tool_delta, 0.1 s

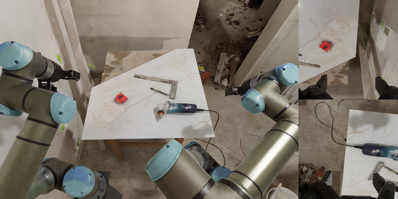R 429 697 509, -10 91 40, -99 -7 -9, 75. L -354 580 500, 0 87 50, -100 0 -1, 88. Camera 1898, 1 83 56, 100 -1 0

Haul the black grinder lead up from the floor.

R523470565489505497499
